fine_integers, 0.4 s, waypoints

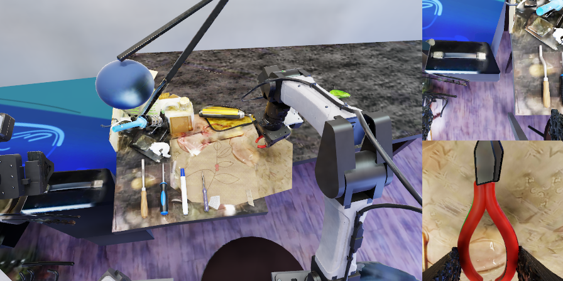R 404 -162 70, 2 0 -100, -92 -39 -2, 44. L 208 365 313, 58 6 -82, 5 -100 -4, 94. Camera -1 32 709, 54 -3 -84, -5 -100 0
40426,-16155,7036,-26034,17341,-201,4397,20848,36454,31283,-29408,-528,-9341,9400

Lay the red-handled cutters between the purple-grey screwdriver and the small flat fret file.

31884,-9612,8408,-29913,8939,-417,3819,20852,36439,31256,-29413,-524,-9326,9400
